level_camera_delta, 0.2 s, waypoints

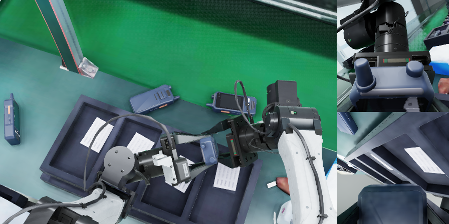R 95 799 284, -76 64 10, 25 44 -86, 54. L 80 749 254, 97 -9 22, 24 45 -86, 54. Camera 949, 0 91 41, 100 0 0

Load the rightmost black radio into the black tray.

R500497500501500501540 L500502499499501500481
